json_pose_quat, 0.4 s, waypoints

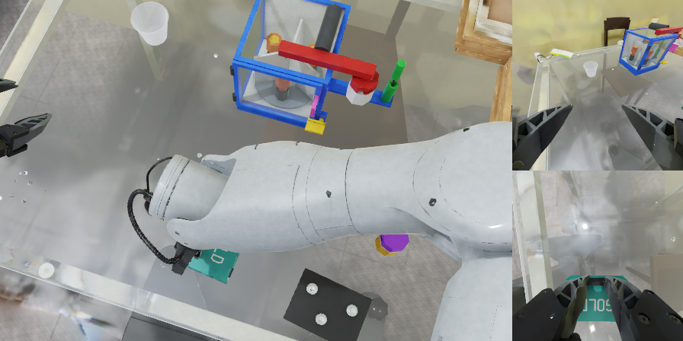R 257 97 40, 1 14 -99, 100 -9 0, 26. L 355 404 154, 75 -32 -58, -40 -92 -1, 79. Camera 123 -42 834, 32 10 -94, 30 -95 0
{"right": {"position": [0.257, 0.097, 0.040], "rotation": [0.049, -0.738, -0.671, -0.052], "gripper": 0.026}, "left": {"position": [0.355, 0.404, 0.154], "rotation": [0.090, 0.869, -0.183, 0.450], "gripper": 0.079}}

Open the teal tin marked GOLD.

{"right": {"position": [0.257, 0.094, 0.050], "rotation": [0.064, -0.736, -0.670, -0.071], "gripper": 0.024}}
